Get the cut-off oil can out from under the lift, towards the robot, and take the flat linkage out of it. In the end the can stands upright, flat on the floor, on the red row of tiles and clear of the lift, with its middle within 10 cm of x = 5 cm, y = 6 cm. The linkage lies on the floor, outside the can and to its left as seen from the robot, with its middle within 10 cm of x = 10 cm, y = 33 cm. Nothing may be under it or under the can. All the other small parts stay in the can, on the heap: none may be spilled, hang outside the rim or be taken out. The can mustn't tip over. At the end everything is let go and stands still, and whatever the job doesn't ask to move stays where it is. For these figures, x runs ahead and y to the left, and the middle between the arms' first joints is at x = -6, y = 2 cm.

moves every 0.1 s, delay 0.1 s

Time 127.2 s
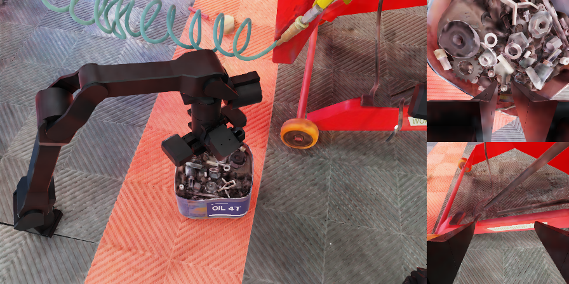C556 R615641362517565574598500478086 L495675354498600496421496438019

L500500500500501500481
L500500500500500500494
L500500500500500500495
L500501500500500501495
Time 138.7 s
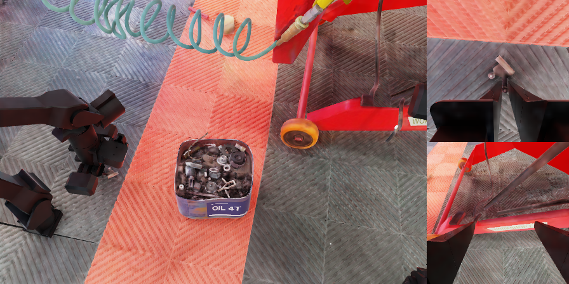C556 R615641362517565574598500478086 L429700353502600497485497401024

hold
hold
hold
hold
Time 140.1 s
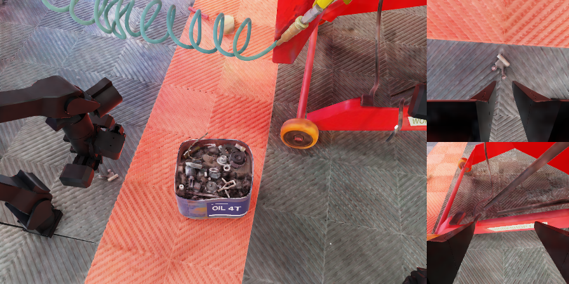C556 R615641362517565574598500478086 L429690354502600497485497401022

L500491500
L500497500
hold
hold
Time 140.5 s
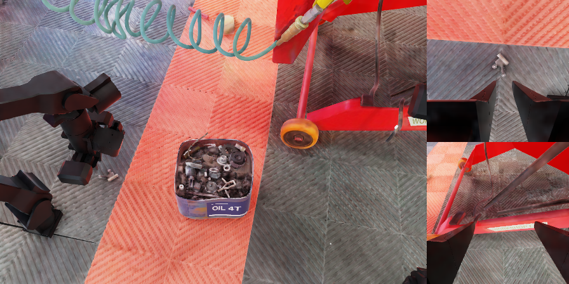C556 R615641362517565574598500478086 L429688354502600497485497401022

hold
hold
hold
hold
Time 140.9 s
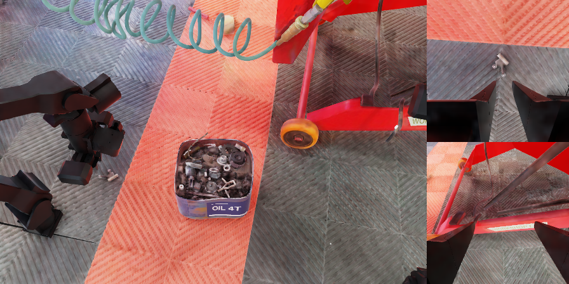C556 R615641362517565574598500478086 L429688354502600497485497401022

hold
hold
hold
hold
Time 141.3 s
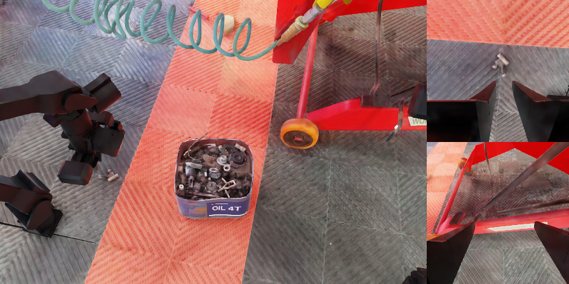C556 R615641362517565574598500478086 L429688354502600497485497401022

hold
hold
hold
hold
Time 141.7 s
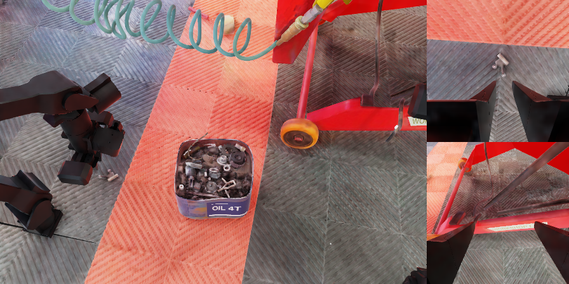C556 R615641362517565574598500478086 L429688354502600497485497401022

done
